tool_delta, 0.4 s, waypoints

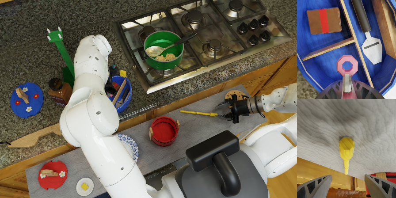R 345 1032 463, -77 63 10, -13 0 -99, 40. L -193 907 484, -2 100 -2, 74 1 -67, 10. Camera 977, 0 89 46, 100 0 0

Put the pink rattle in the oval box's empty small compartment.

R500500500500500500501 L501499543500499499490
